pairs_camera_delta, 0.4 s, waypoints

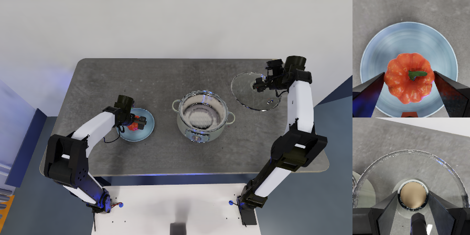R 381 -152 844, -19 -12 97, 96 -21 16, 46. L -213 22 920, 7 13 99, 97 21 -9, 76. Camera 876, 2 -51 -86

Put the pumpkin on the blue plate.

R: position x=+0 y=+0 z=+0 rotation rx=+0.1 ry=+0.0 rz=-0.1 grip=-46 | L: position x=+0 y=+1 z=+15 rotation rx=-0.1 ry=-0.1 rz=+0.0 grip=-41
